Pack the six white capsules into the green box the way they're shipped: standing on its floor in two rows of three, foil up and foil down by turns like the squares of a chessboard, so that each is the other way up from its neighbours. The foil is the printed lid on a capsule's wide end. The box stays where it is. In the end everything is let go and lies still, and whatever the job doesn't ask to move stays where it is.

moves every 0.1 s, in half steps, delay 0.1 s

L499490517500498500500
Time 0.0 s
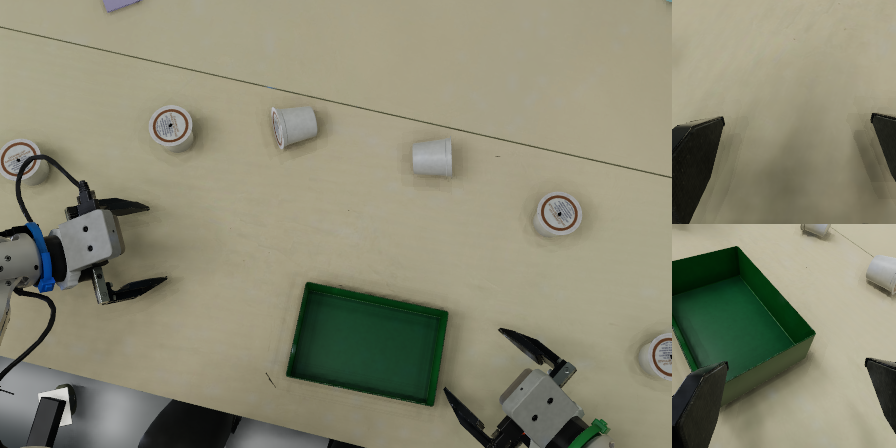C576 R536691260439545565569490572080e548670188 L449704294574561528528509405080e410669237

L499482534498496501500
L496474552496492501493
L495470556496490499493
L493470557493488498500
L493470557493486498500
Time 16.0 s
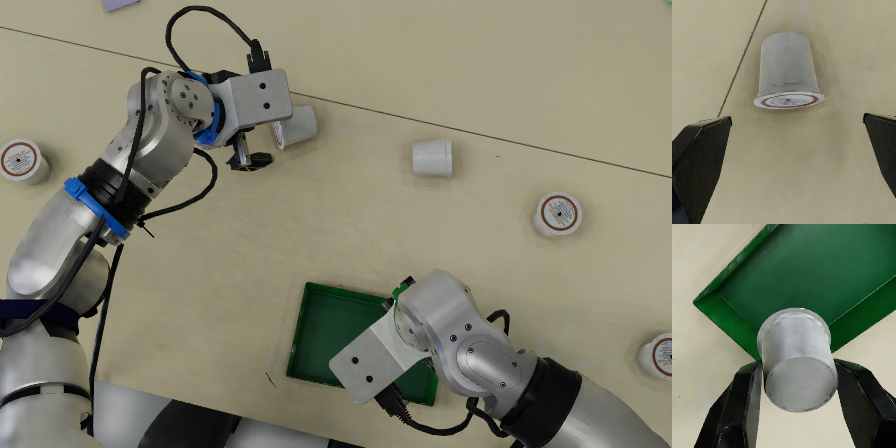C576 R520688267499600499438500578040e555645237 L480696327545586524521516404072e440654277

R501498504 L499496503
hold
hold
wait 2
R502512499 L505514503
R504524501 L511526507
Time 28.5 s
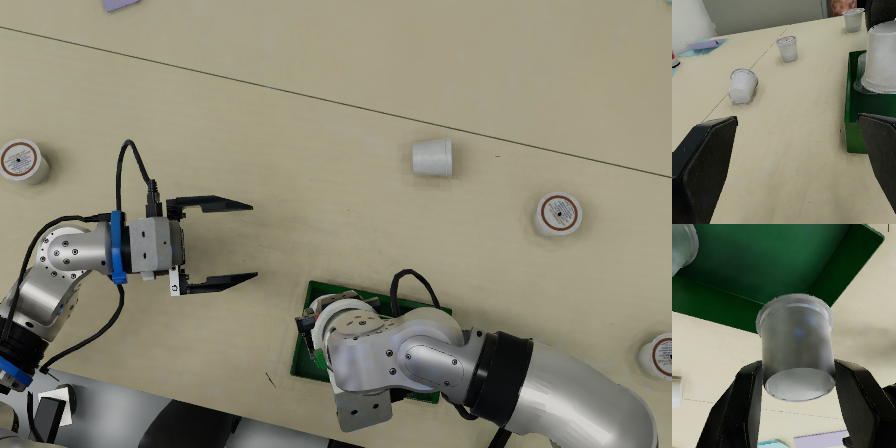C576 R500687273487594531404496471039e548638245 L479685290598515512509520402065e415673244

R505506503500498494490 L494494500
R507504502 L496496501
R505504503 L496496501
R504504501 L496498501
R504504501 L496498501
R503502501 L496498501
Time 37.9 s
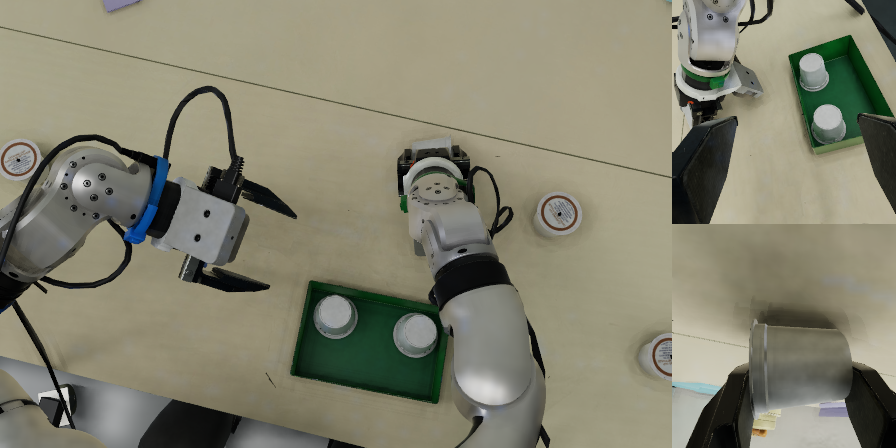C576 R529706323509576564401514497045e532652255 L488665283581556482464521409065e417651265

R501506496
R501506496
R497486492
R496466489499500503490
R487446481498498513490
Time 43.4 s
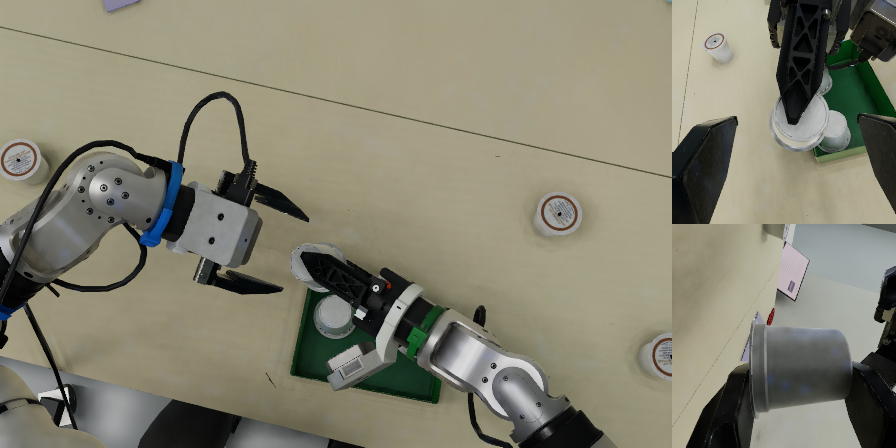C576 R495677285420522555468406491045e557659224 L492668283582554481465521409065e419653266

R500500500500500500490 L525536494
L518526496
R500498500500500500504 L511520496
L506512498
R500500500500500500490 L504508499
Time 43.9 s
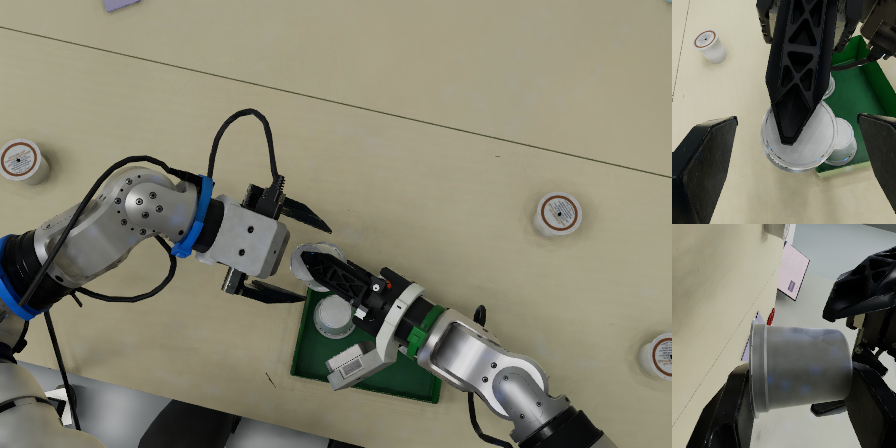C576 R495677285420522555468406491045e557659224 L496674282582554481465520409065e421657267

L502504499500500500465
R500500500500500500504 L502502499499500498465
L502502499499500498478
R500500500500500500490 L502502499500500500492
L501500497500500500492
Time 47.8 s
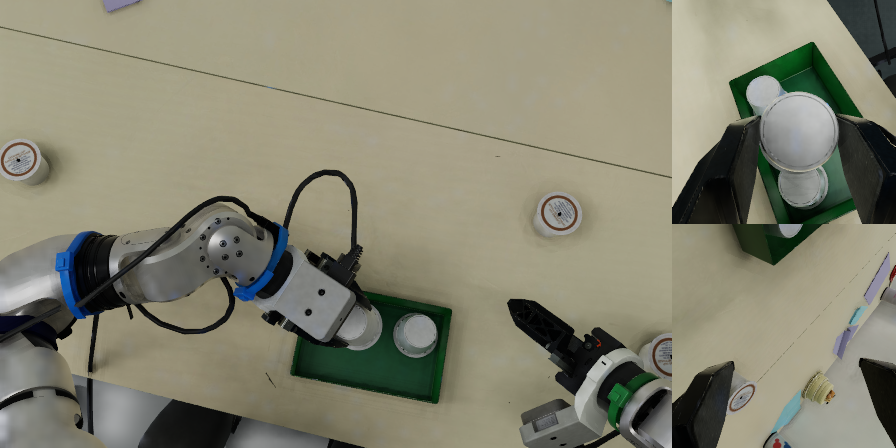C576 R552680269456568559436430532073e561635206 L507682267567565465444514418039e434659273

R585522476480516479500 L509506489501508508490
R591520474480518479500 L509506489503510508490
R583520477483516480500 L508506491503508508490
R586520474480518477500 L508506491503510508490
R590518472477520474500 L510506491501512508490
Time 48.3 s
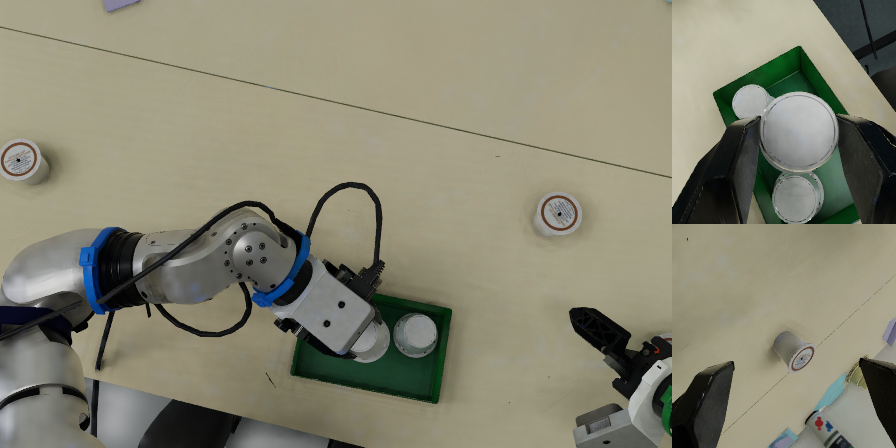C576 R566683267469578555431442544073e561636209 L508683264562568461438511422039e438658275

R568514477483516480500 L508504493502510506490
R563516473480518479500 L506504494503510508490
R561516474478520478500 L506504494503510508490
R551510481484516482500 L505504496502508506490
R544514479481518481500 L503506497502508506490
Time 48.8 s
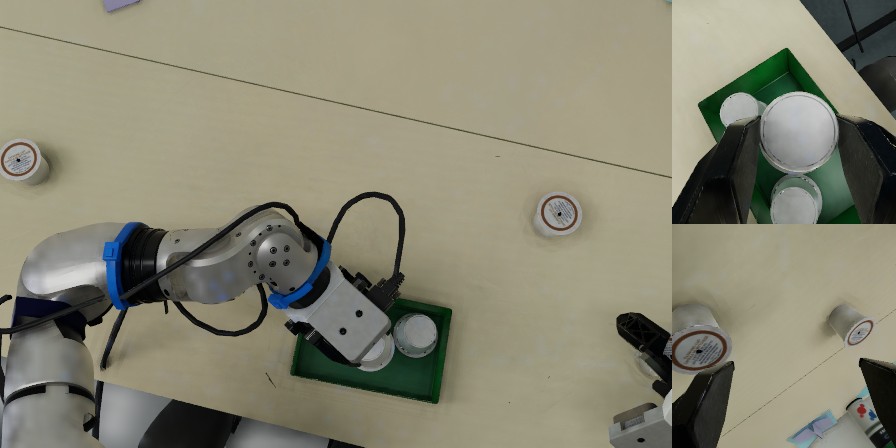C576 R579684265488587548429459557073e562637212 L510685262554571456432507427039e442657276

R545516477478518478500 L505504496503510508490
R533510485484516484500 L506502498502510506490
R529510486484516484500 L504504499502510506490
R529514486484516482500 L502504499502510506490
R526512489484514484500 L504502499502510506490
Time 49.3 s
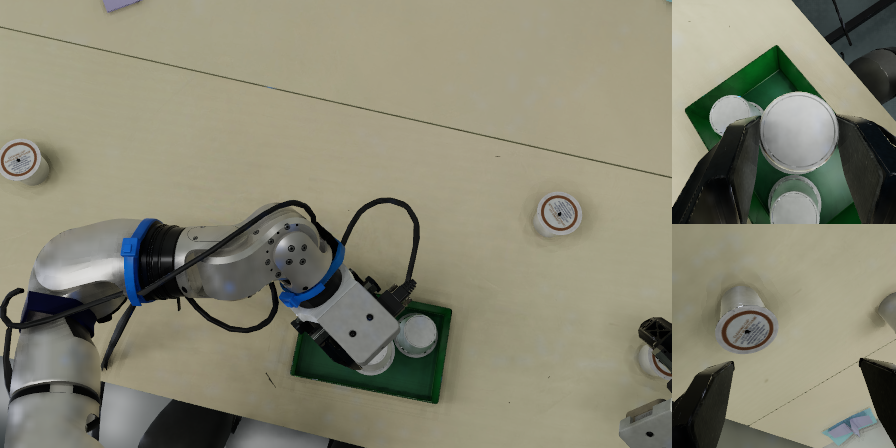C576 R585686262504593538431475568073e562637213 L510686261548574452427503432039e445656277

R520512491484516482500 L504502499502508506490
R520514489480518479500 L504504499502510506490
R515514489484516482500 L502502499502508506490
R515514489486514484500 L503504501504508505490
R513516489486514484500 L503504501504508505490
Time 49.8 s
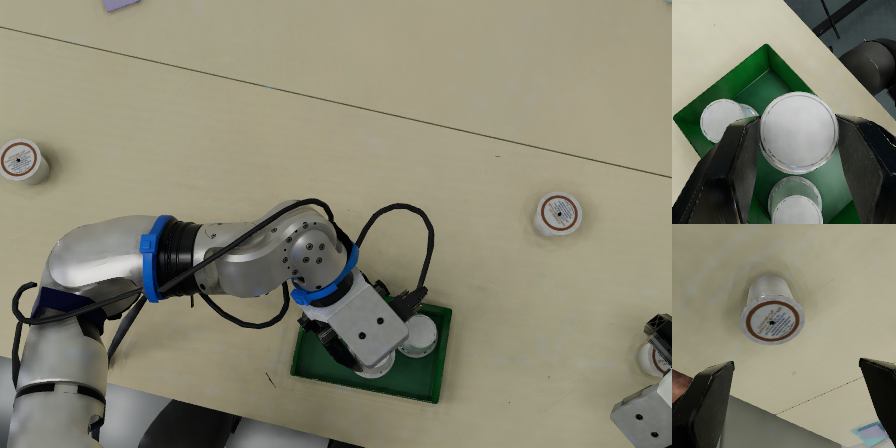C576 R588687262519594527435492575073e562638214 L511687261541576449423500437039e448655278

R510514492488512489500 L503502501503506501490
R508510493494508496500
R508506491496504499500 L501496502
R510502491 L501496502
R509502489 L501496502
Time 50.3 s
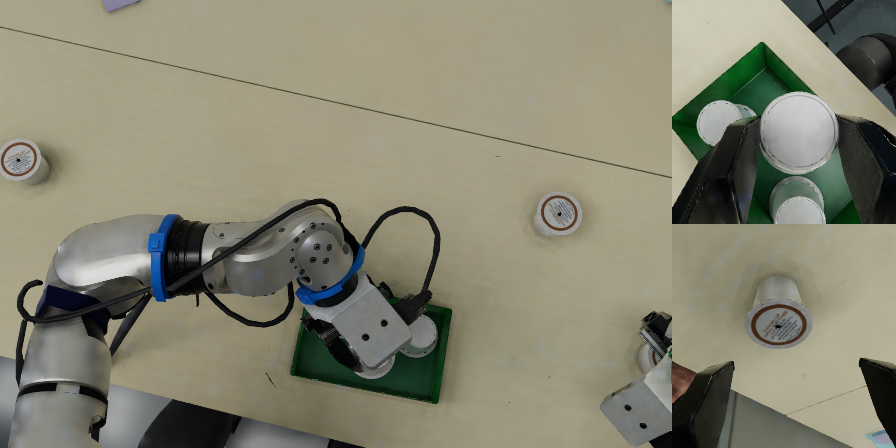C576 R588689262525594522437498578073e562638214 L511688260539577449421499439039e449655278

R509504489
R508502491
R506502494
R504500494
hold
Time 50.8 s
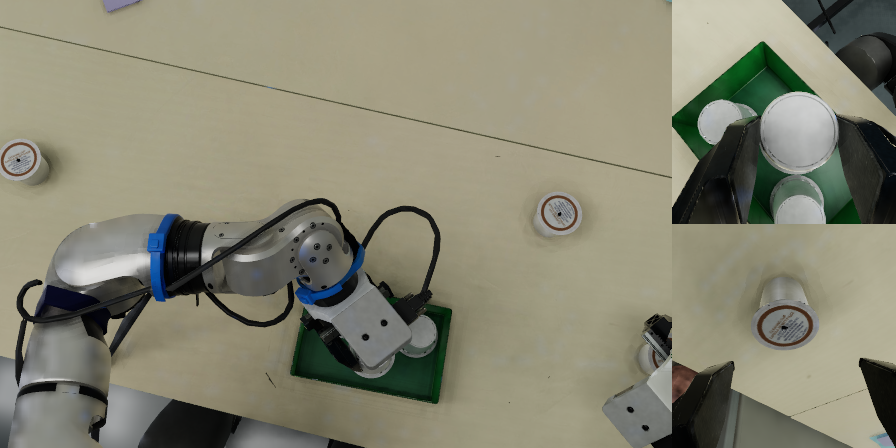C576 R589689261525594521438499579073e562639214 L511688261539577449421499439039e449655278

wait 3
R503514501 L499512496
R506528504 L499524492501500502490
R512544504501502497500 L499542490
R515550506 L498554488
R515546506 L499556490
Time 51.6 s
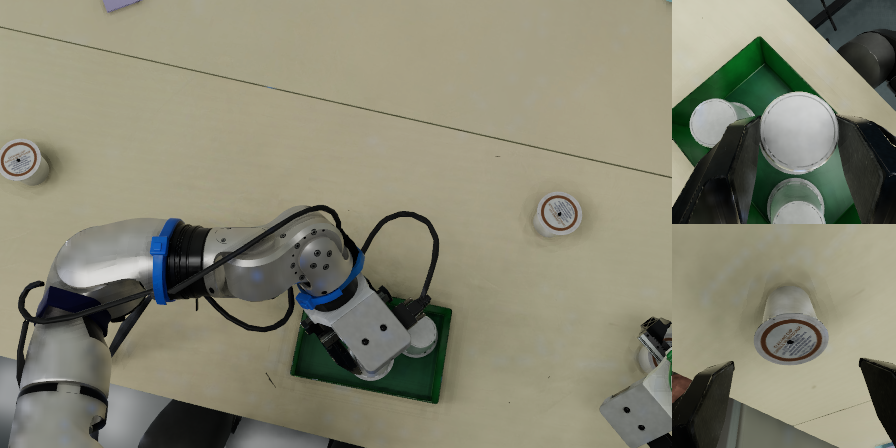C576 R590695261526595520439500579073e562640215 L511691260538577449421500439039e449656277

R513538508 L498556494
R512526504 L498546494
R508520504 L498538494
R506510500 L500528494
R503508501 L500522494
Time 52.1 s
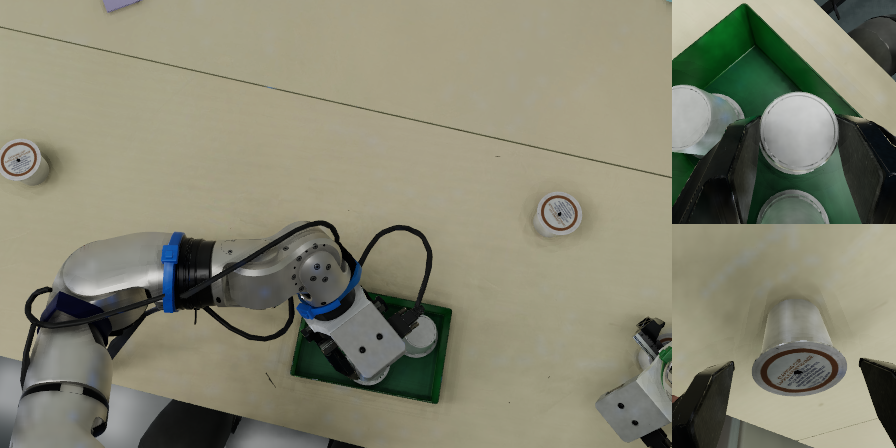C576 R592702262526594520439500579073e562644217 L510701259538577450421500439039e449661275

R501504502499500498469 L500514494
R501502502499500498469 L498510494
R499502503500500500482 L498508494
R499502503500500500492 L498506494
R499502503500498500492 L498506494
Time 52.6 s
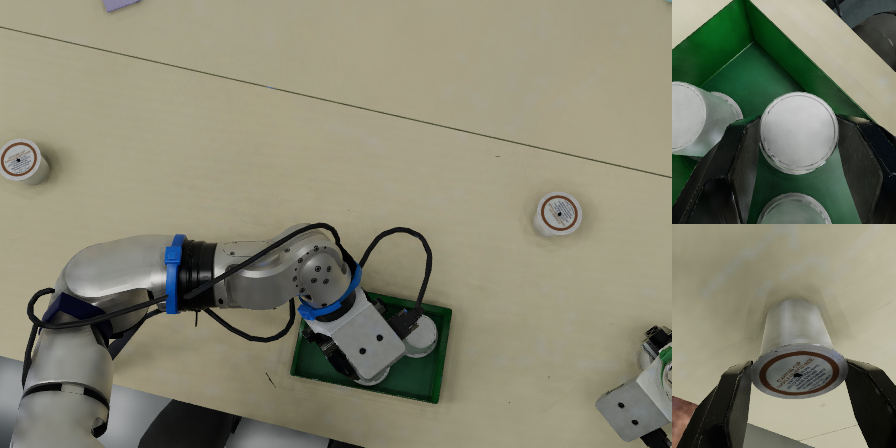C576 R592702262527594520440500580051e562644218 L510702259538577450421500439039e449662275

R497502503500498500492 L498506494
L498506494499500503514
L499504496501500502506
hold
hold
hold
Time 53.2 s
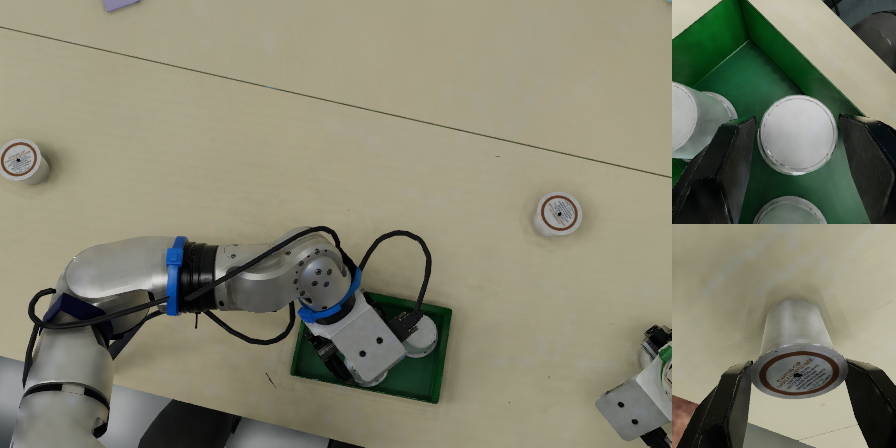C576 R593702262527594520439500580051e562644218 L510703258538578450421499439045e448662275

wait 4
R491478499500498500490 L493470504499498498500
R485454499500496500490 L484442508499494498500
R465442503501490502490 L463438521499486496500
R453442511505486503490 L447450524498480494500
R449456511505484503490 L446466522497480492500
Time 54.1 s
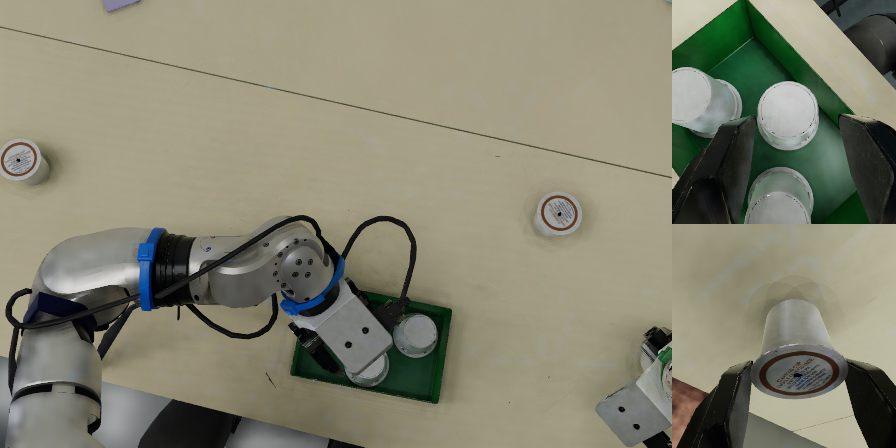C576 R588695261527594520435503576051e562641215 L504695262542578454426500433045e441659275

R446464514505484503490 L442476523497478492500
R440474516505484503490 L440482528499476490500
R437480514505484503490 L439486531501476489500
R437482514505484503490 L440484530500476487528
R435482513504482501490 L437486533501474489528
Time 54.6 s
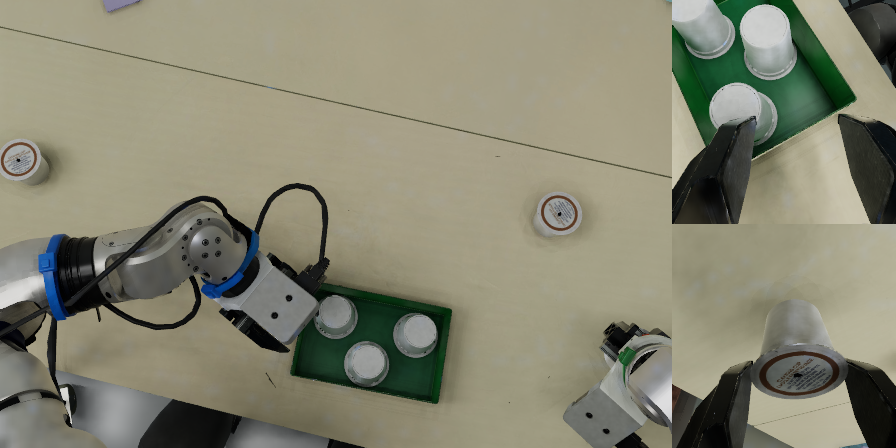C576 R577691263523594523427502568051e562638212 L490694268552576462439502421050e425656270

R437482514504484501490 L442484534501476489516
R437482512504484501490 L440484536503474489500
R435484513503482501490 L439484539502474487500
R435482515504482501490 L439484539503474489500
R435482515504482501490 L438482542503472489500
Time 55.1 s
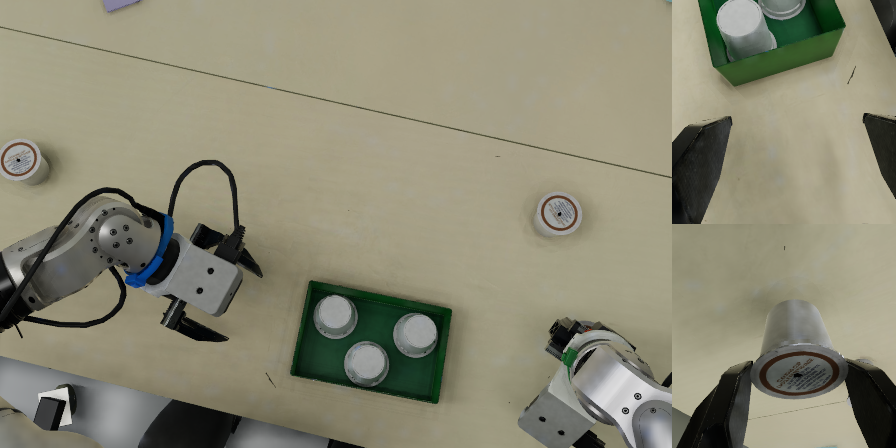C576 R564690265520594526418502557051e562637211 L475693275562574473456504410072e412650259

R435484513505482503490 L436484542503470489500
R435484513503482503490 L437484544504472488500e478474465
R435484513503484501490e502518518 L437482546504472488500e484480470
R433484514503482501490e500520525 L432480550507470489500
R437484512503484501490 L432482550506472492500
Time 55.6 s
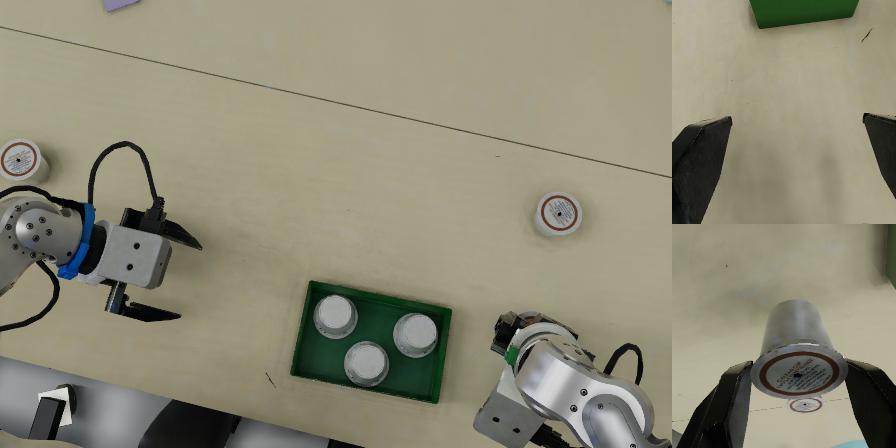C576 R550688267516595529411501545051e562639215 L460693282570570487476505403072e406644251

R441482511504484501490 L430482548505472490500
R438484510503484501490 L428484549505470490500
R441486507503484501490 L426486545504470492500
R443488506501484502490 L426484545504470492500
R447492505500482500490 L422486545502468493500
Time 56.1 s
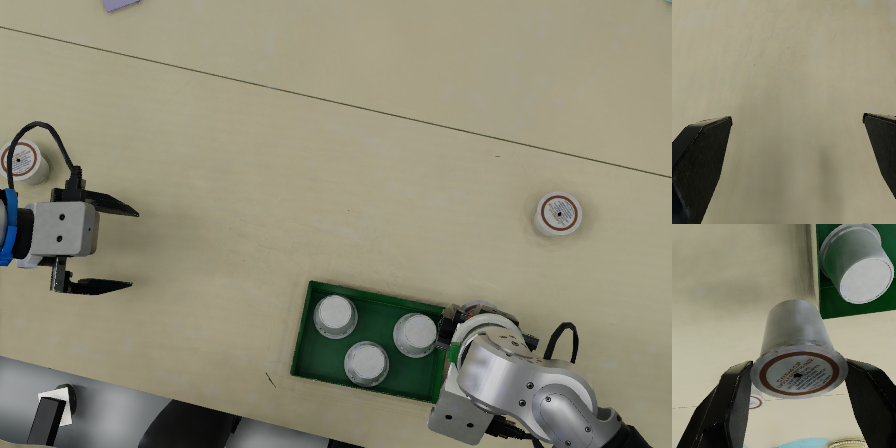C576 R535686270511594532405500531051e561643223 L444691291575566504499508400072e405643248

R449492504500482500490e490488533 L421490543502468493500
R454492502500482500490e491482530 L420490543502468493500
R458494501498484501490 L418490544502468493500
R461502498497484503490 L423490540503468495500
R461496502499480503490 L420490537503464495500
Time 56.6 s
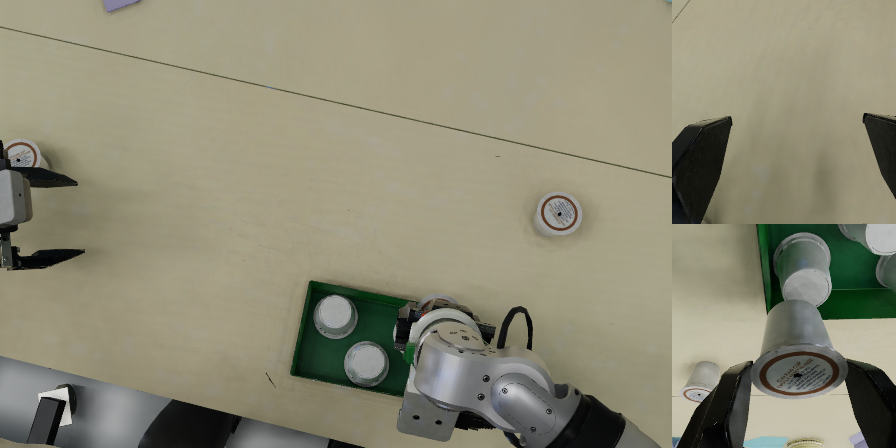C576 R526684271507594534402500519051e559642229 L430690299576562519519507402072e405647248

R461492502500478500490e489482525 L417490536501460496500
R472492503500484500490e491474518 L440490528501470496500
R477498499498484501490 L442492523501468496500
R473502496496480501490 L444496521500466494500
R479498499498482501490 L455494517501470496500
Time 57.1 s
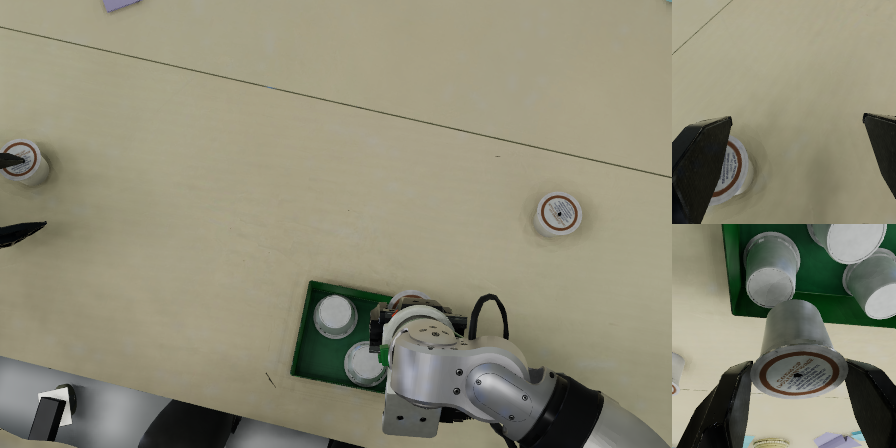C576 R518684271502594534400501503051e557639234 L417690306571558538543506410072e407651250

R480496502500482500490 L458490518501468496500
R480498504501482502490 L459492516501466496500
R482496504501484502490e494482508 L468488517503472495500
R489498504500484500490e496480506 L471490516503472495500
R491500503500484500490 L471490516503470495500
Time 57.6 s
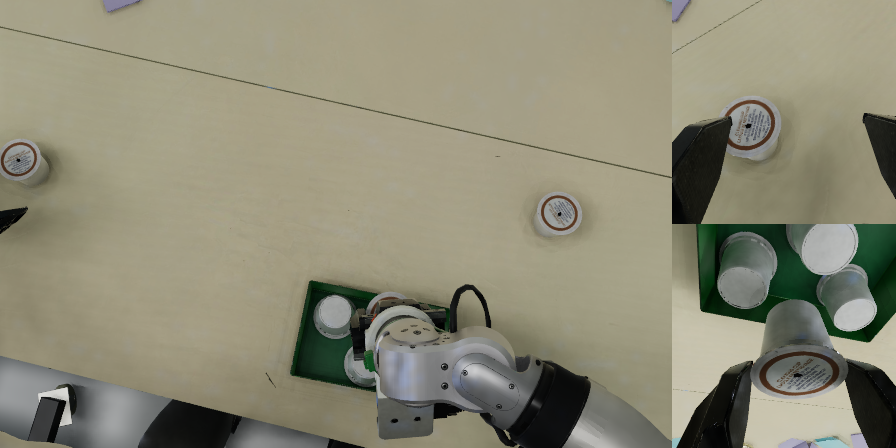C576 R514683272497594533401500489051e555639236 L410691309564556552561503421072e406652249

R491504503500484500490 L473492513503470495500
R491500505503482501490 L478490518504468494500
R492502507503480501490 L481492519504466492500
R494500506502484499490 L487490517503472495500
R496502506504486499490 L490492516504474494500
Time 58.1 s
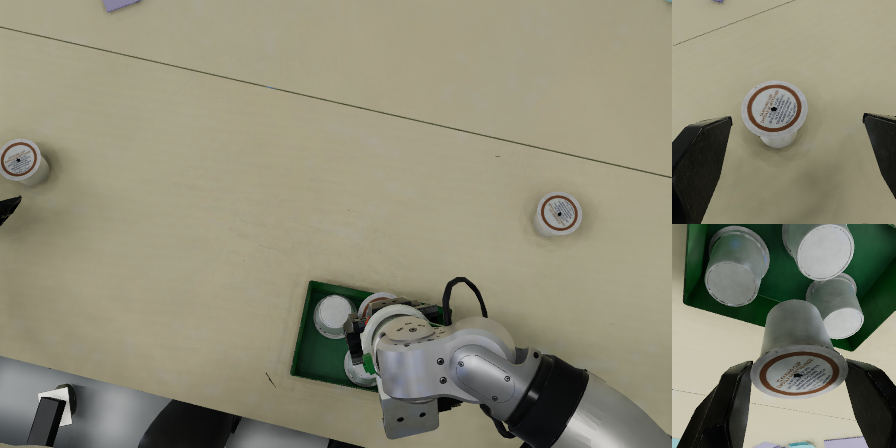C576 R512685272492595531403499476051e555638237 L407692311554554565577500437072e404650245

R497504503502484499490 L490494516503472497500
R499502504503490501490 L494494513503480497500
R499498504 L495490510503490497500
R499496504 L492488507
R500494506 L489490504
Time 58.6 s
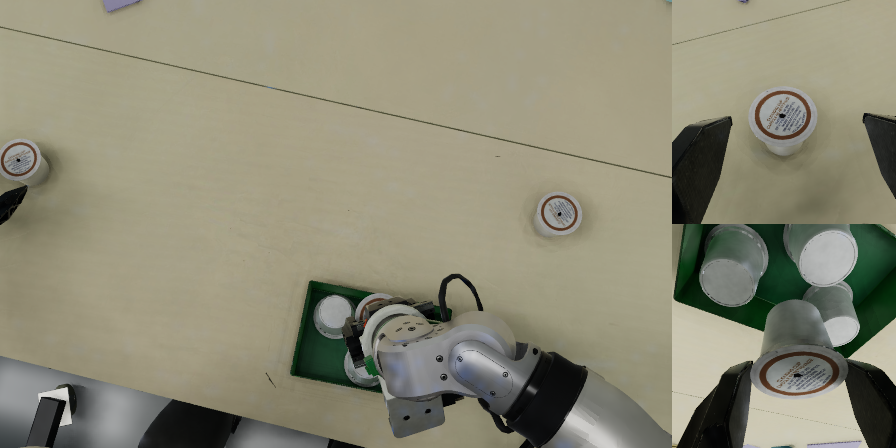C576 R512687272490595531405499470051e554638238 L407692313548552571583499445072e403649243

R500494506 L488492502
R499494504 L488492502
R499494504 L492494501
R499496504 L496496501
hold
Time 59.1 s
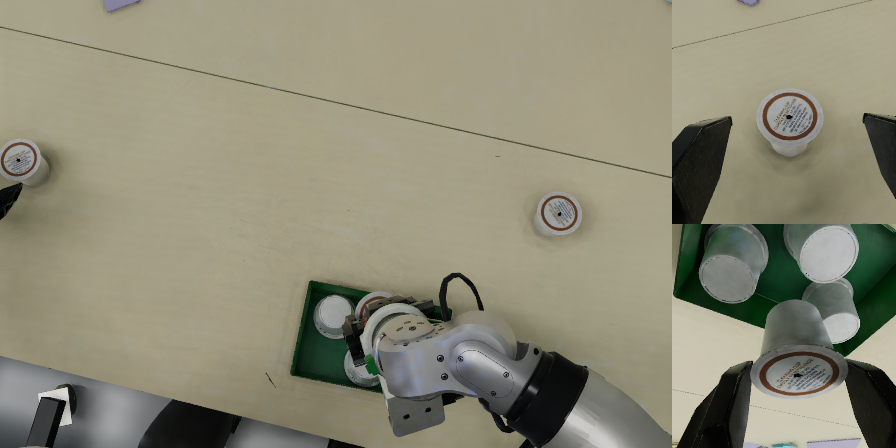C576 R512686272489594531405499470051e554639238 L406691313547551572584499446072e403649243

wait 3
R501510502 L504512507
R501522502 L509522514
R501540502497500499490 L513540519497500505500
R501550502 L510554518494500506500
R503554501 L509552516494500506500
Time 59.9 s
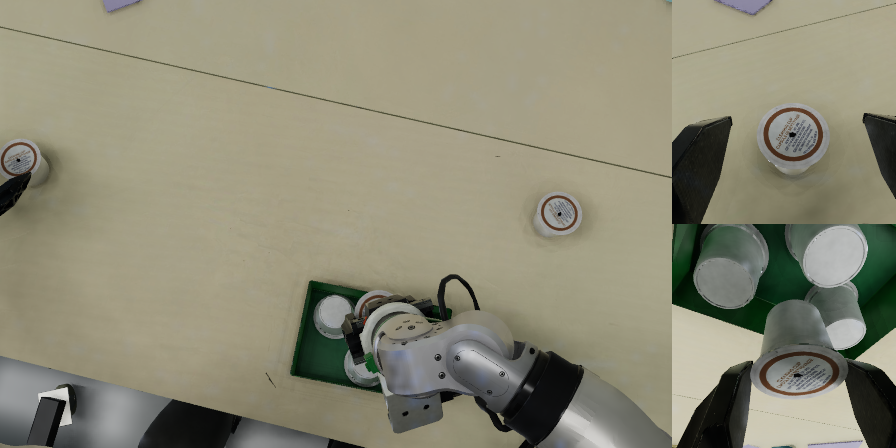C576 R511691273489594531405499470051e554642238 L409694318547549574584500446072e405653246

R503550501 L508548512493500504500
R500540500 L506538504493502504500
R500534500 L507528502495502504500
R501524497 L504520499
R501518497 L506514500
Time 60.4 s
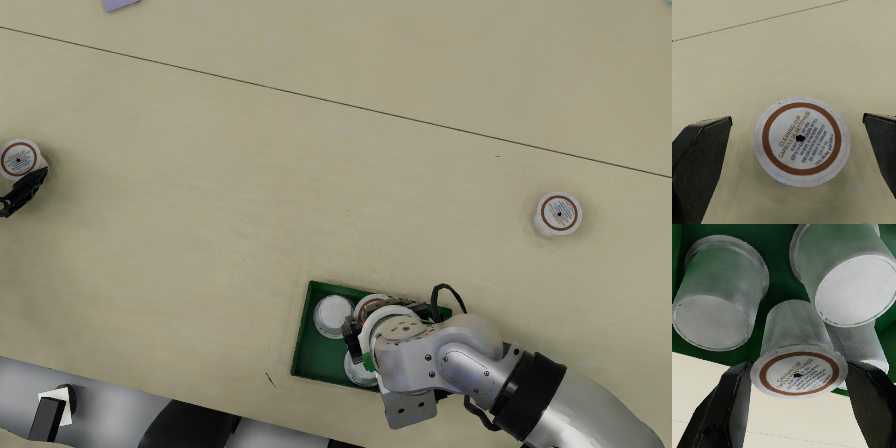C576 R512699273490594532404500471051e554647239 L409700320546551573585500447072e408658250

R499510496 L506510500498502501470
R499508496 L506508498498502501470
R498506494 L508508497498504501482
R498506494 L508508497498504501491
R498506494 L505508496498502501491
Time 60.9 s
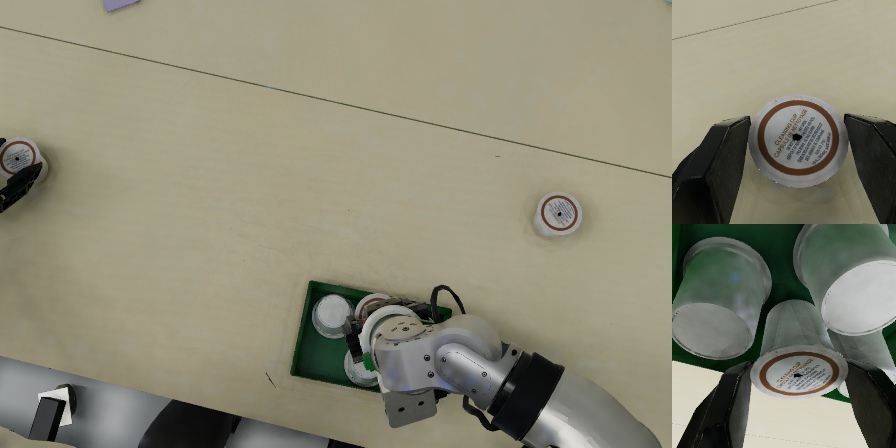C576 R512700274490594532404500471051e554647239 L410700320546551573585500447051e408658250

R498506494 L503506497498500501492
R499504496498498501514 L501506496
R499502496500498500506 L501508496
L499506496
L499506496
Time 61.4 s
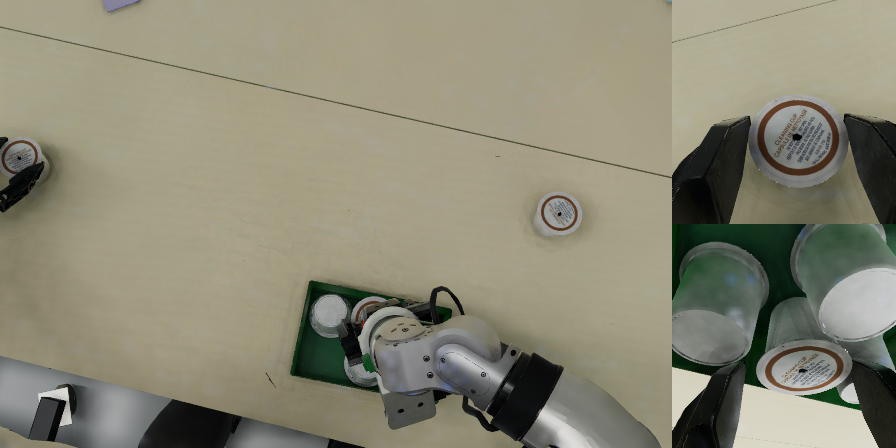C576 R512701273490594531404499470058e554648238 L410700320546551573584501446051e408658250

L499506496
L499504498
L499504498
L499504498
L499504498
R505482503 L507478489497504499490
R508464504500502500500 L511452482495508497490
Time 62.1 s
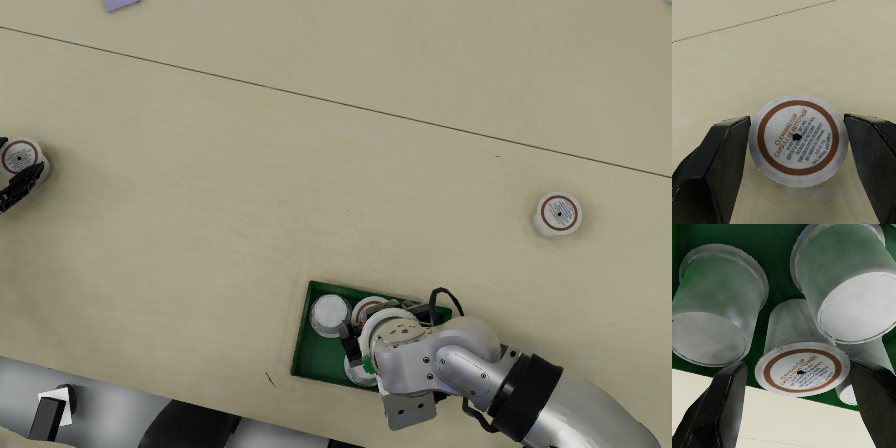C576 R512700273490594532405500470057e554647238 L410700320546552572584501446051e408657249

R516454510500506500500 L542444475496516493490
R521458512499508503500 L568438484503522489490
R521470512499508503500 L567446493507520489490
R528478516501510504500 L570458494507522489490
R535484522501512504500 L575468490508522491490
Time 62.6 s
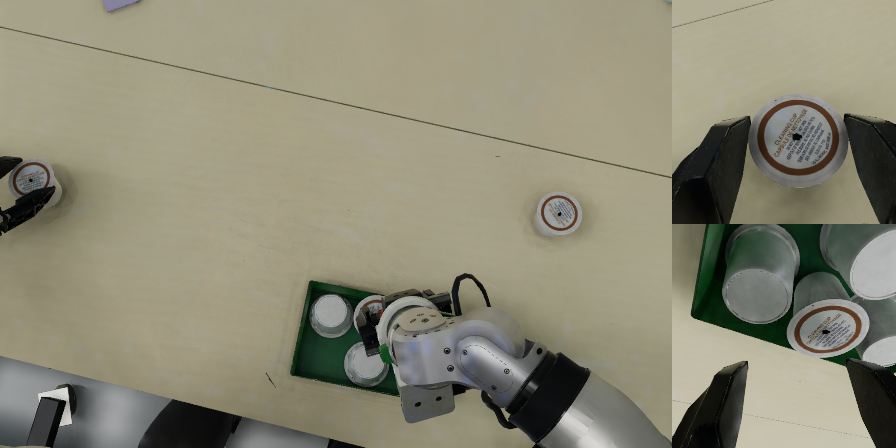C576 R517693275493594533403502474057e555642237 L418695312555556562577494437051e404648244

R537486524503512501500 L570474489506522494490
R538486527504512501500 L573472486506524494490
R545486529504514501500 L577472485506524492490
R544488530504514501500 L572474483506522492490
R544488532506514500500 L574474482506522492490
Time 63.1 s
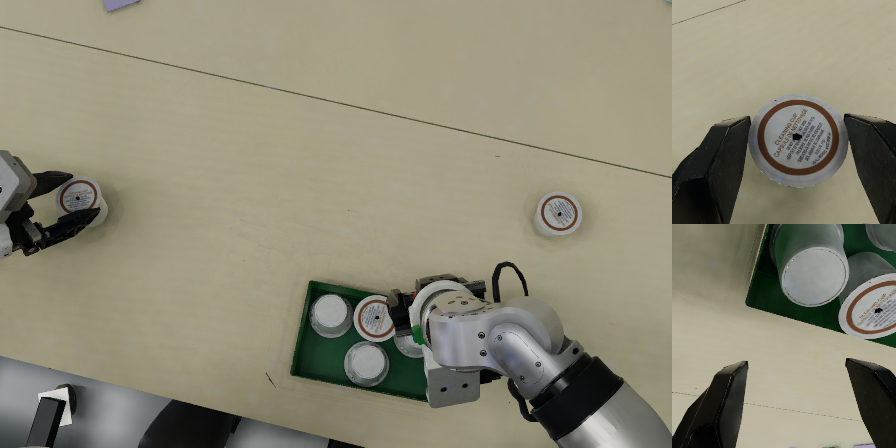C576 R525692279495594534401501483057e557640234 L432694306567556550565488425051e403645243

R549488532506514500500 L575472479506524494490
R545486529506514498500 L572472481506524494490
R545488529506514498517 L570474477506524494490
R548486531506516500517e500506500 L573476472505526496490
R545486529506514500509 L567476474505524496490
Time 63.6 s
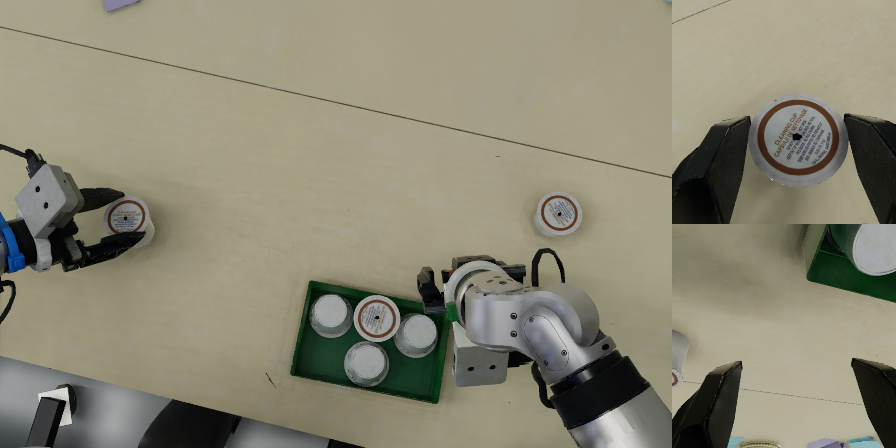C576 R535691284499593536400502493068e557640233 L447692299576553537552485416051e403644244

R545486529506514500500 L568478471505526496490e501506504
R544486532506514500500 L572478468507526496490e502510506
R541488529504514501500 L566476472507526496490
R538488527504514501500 L567474467508526497490
R538488525506514500500 L568478463505526496490
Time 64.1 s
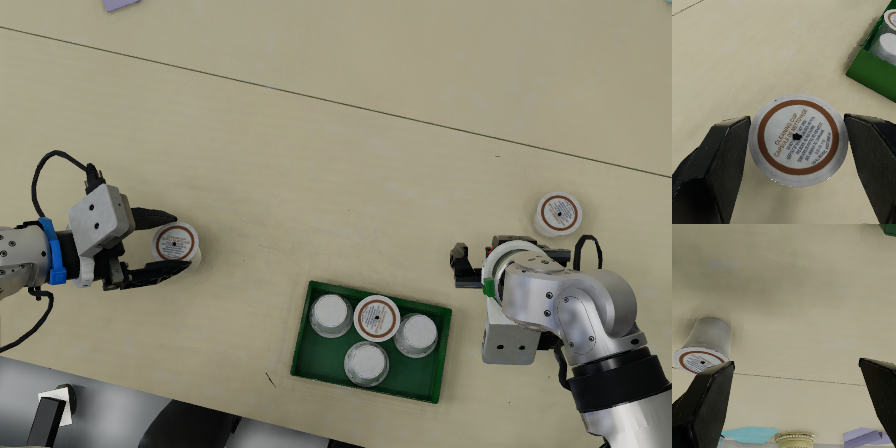C576 R545690289503592538400502504073e557640234 L462689290583551521534484407051e404645245

R533488525506514500500 L563482462505524496490
R533486523506514500500 L563482462505524496490
R530486522506514500500 L568482457505526496490
R528488520504514501500 L563480460505524496490
R525490519504514501500 L561484457506526498490
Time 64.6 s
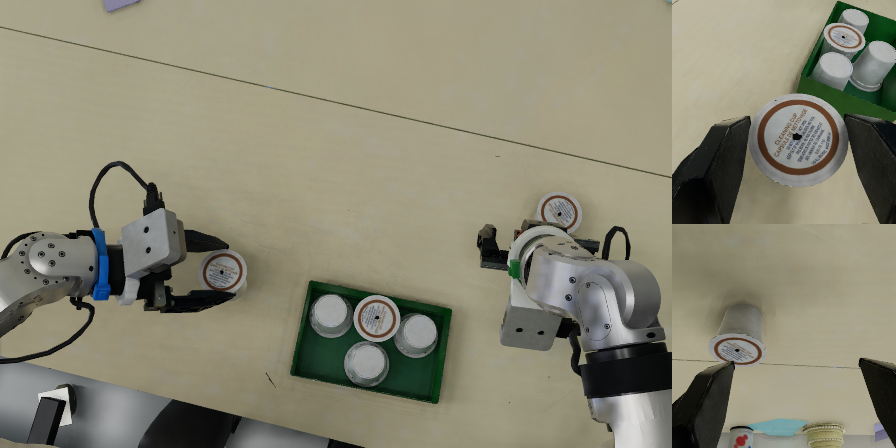C576 R552689293508591540401502515073e556640235 L476687281587550506516483403051e406648249

R527490518506516500500 L563484454506528498490
R524492515506514498500 L555484461508524497490
R522490516506516500500 L549488458506526498490
R523490518506518500500 L553486457508530497490
R517490513504514501500 L541486470508522497490
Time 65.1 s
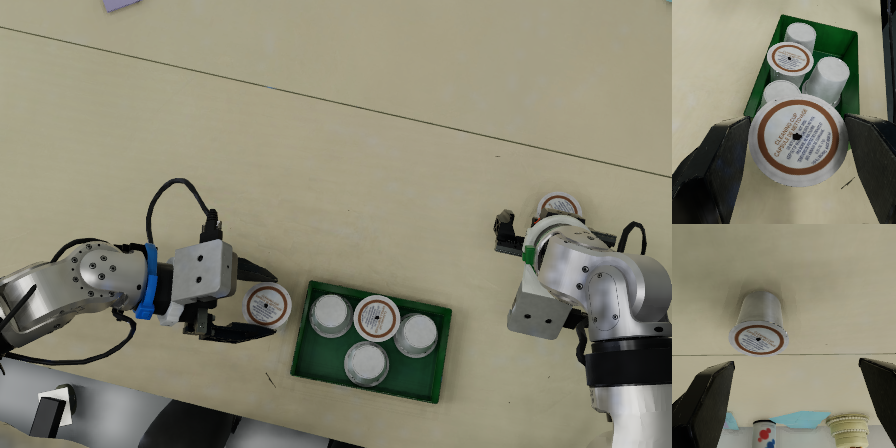C576 R556688295512590541403502524073e555640237 L487685273587549492499485401051e409653254

R513492515504514501500 L531490473508522497490
R513492515504516501500 L531488473508526497490
R508494512505514503500 L529484480509522495490
R510494511505514503500 L525488481508524497490
R510496511507516502500 L523490482509526497490
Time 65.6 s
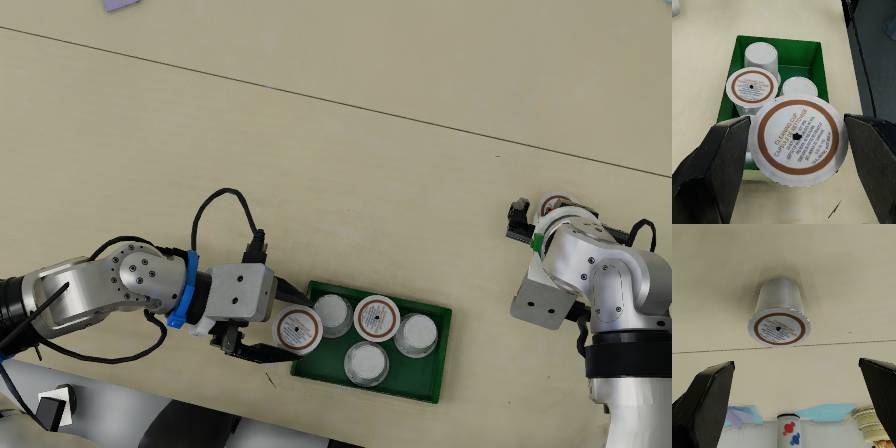C576 R560688297518589542406503533073e555641238 L493684266584549478482488402051e414657260

R509496510505514503500 L523488486509522495490
R505498509505514503500 L515492489509522497490
R503498509505514503500 L518492490509524497490
R503498509505514503500 L518490492511524494490
R501498510506514504500 L515496493511524494490
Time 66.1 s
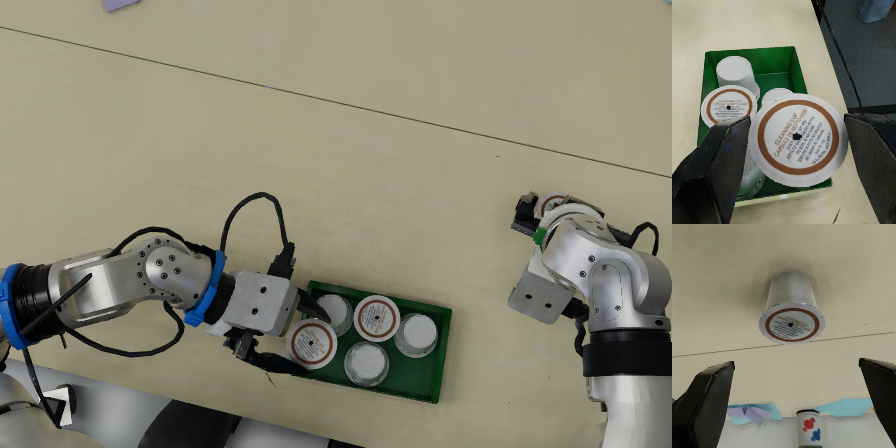C576 R562689298523588541410503543073e554642238 L497684263579550466465491407051e418659264

R501498510508516504500 L513498494513528494490
R501498508505514503500 L511494496513522494490
R499498509505512503500 L510496499513520494490
R497498509505510503500 L508498499512520492490
R498498507505508503500 L509494501510516492490
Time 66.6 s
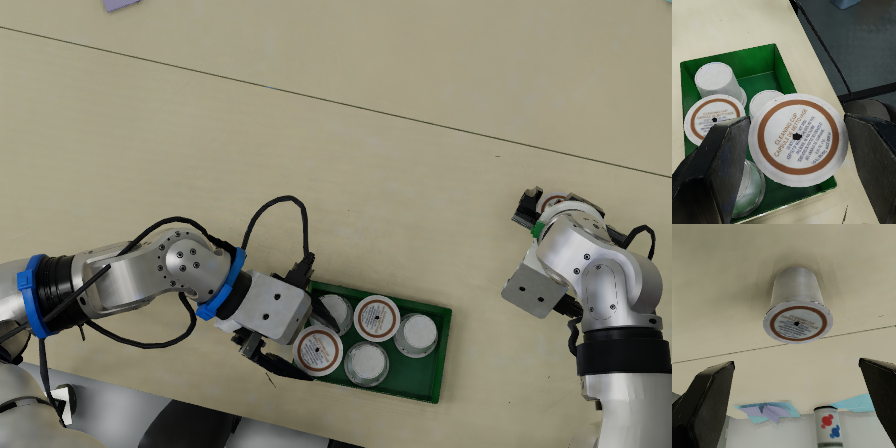C576 R564690299528587541415502552073e554643238 L498686261573552455450495413051e422660266

R494496506 L507492502508510493490
R494494506 L507486502506506494490
R496494506 L507486502506504494490
R495494504 L508484504506504494490
R495494504 L508484504506504494490
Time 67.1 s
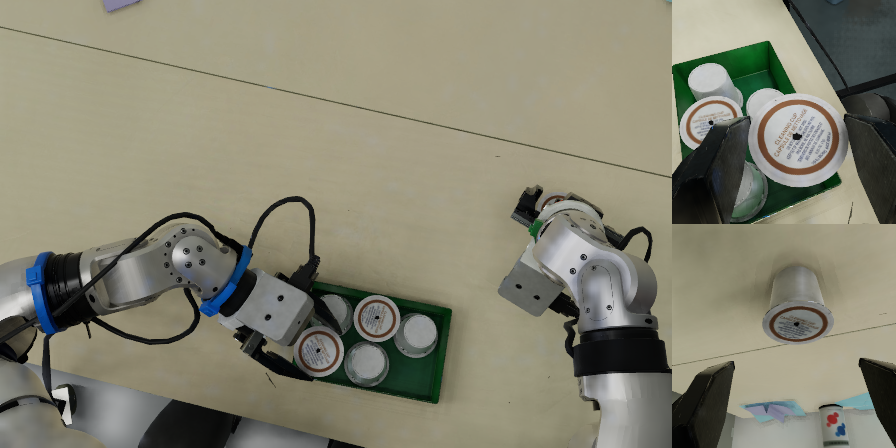C576 R563690300528587541416502554073e554644238 L498687261572552454447497415051e423660267

R497494503 L505488503504502494490
R501496502 L504492501
L503494501
hold
hold
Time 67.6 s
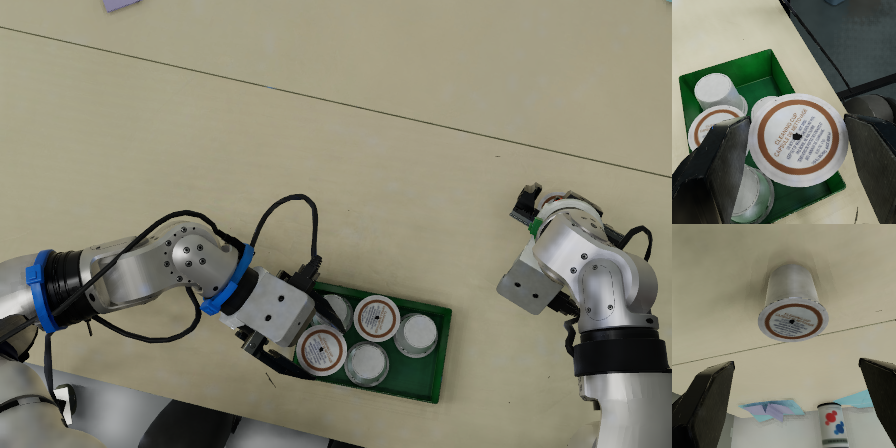C576 R563690300527587542416501554073e554644239 L499685261572551454446500416051e423660267

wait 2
R503512503 L502510499
R504526507 L501520497
R509542510498500501500 L501538496
R517552507 L501550496
R521550506 L501552497
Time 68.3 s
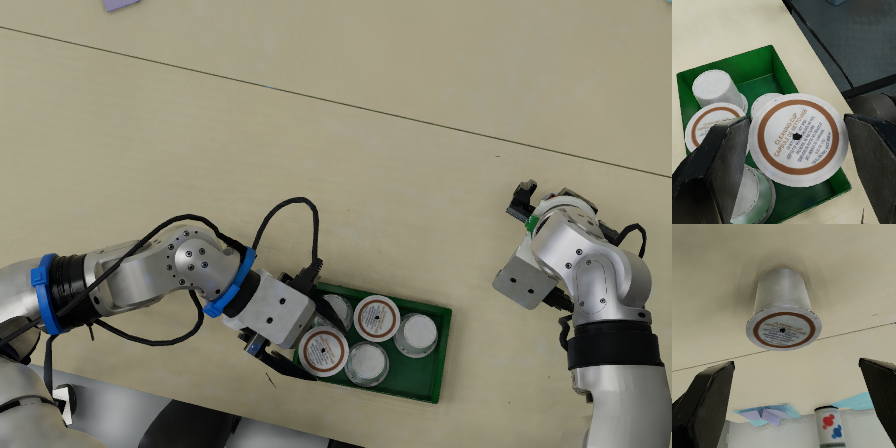C576 R562693302525587543415498553073e553645240 L499688261573551454446500416051e424662266

R520546502 L499550498
R515536501 L497542497
R514526498 L497534497
R511516496 L497524497
R509512495 L498518494
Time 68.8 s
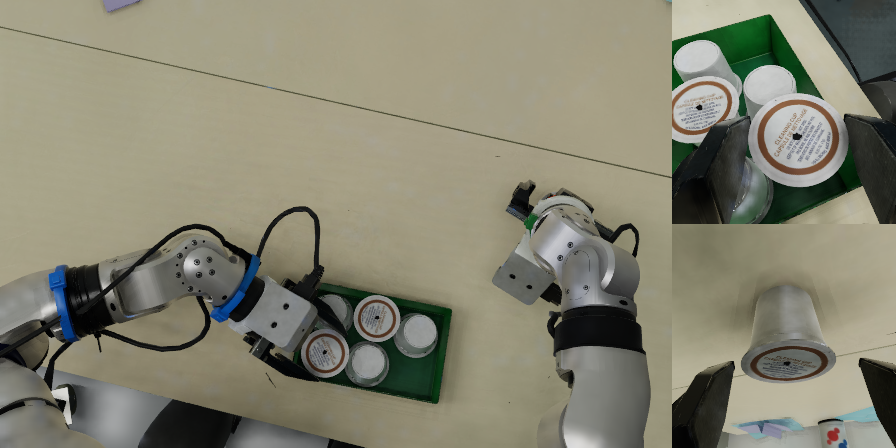C576 R564700304525587542416498554073e550648243 L500697261573551455447501415051e424666265

R507510496497500497470 L498512494
R506510494497498497470 L498508494
R506508494497498497482 L498508494
R504508494497498497492 L497506492
R506508492497500497492 L497506492
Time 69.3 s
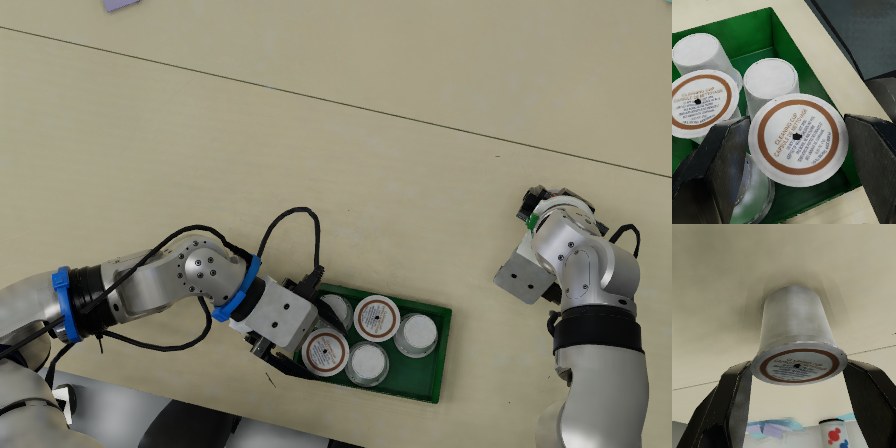C576 R564701304525587543416498554051e550648243 L500698261573551455447501415051e425666264

R504508492497500497492 L498504494
R503508495 L499502496499502503514
R503508495 L499502498499500503506
R502508493
R500508494
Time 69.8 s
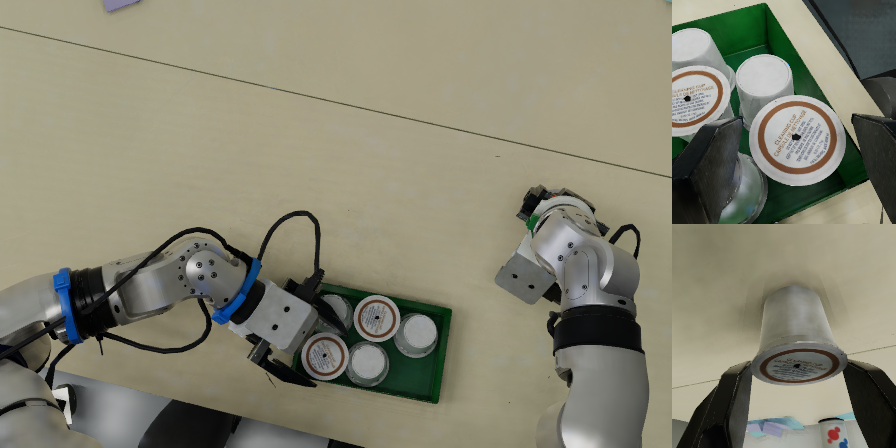C576 R565701304525587543415498553051e550648243 L499699260572552454447499415057e425666264

R500508494
R502508493
R502508493
R502508493
R502506493
R499486492 L498490501
R498468488 L498482501
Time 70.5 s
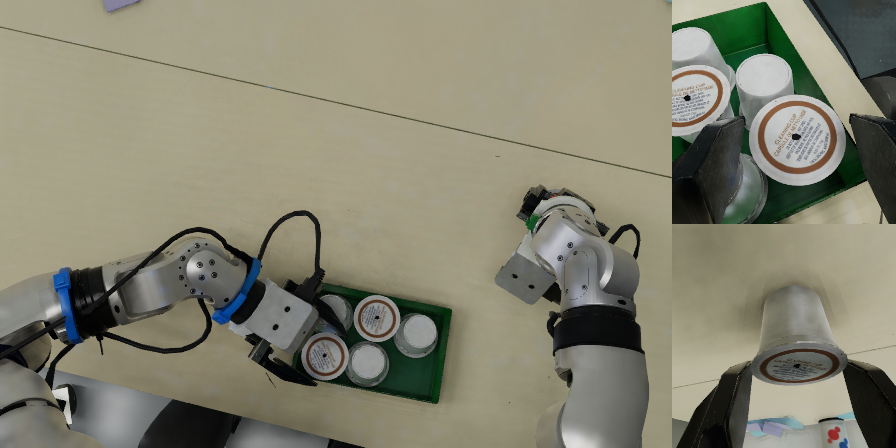C576 R565700304526587543416499554051e550648243 L499699260572552454447499415057e425666264

R483448480499490503490 L496476501
R463434483504482505490 L494474502
R443442473504476505490 L489474504
R432456466504474507490 L487476504
R427470459506474506490 L483478506
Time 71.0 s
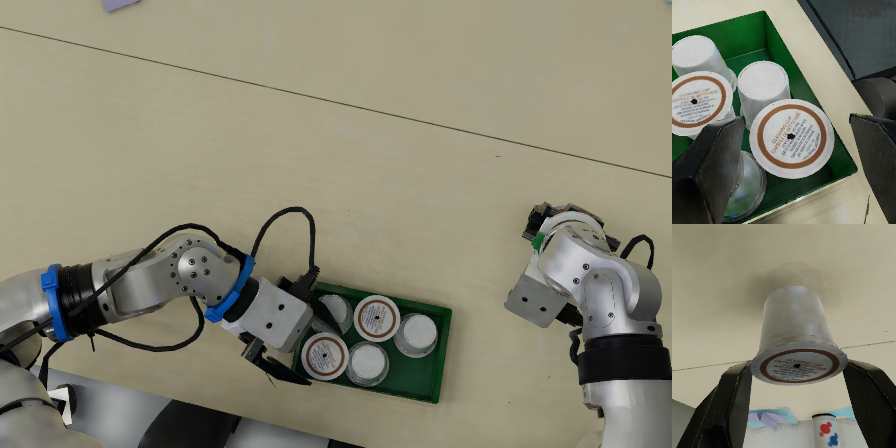C576 R562692295524588541411503545051e556644235 L497695261572553454447499415057e423664265

R423474458506472506490 L481482506
R425474457506474506490 L479484507
R427474457506474506490 L478486505
R429476456506474506490 L478488505
R430476454506474506490 L478490505
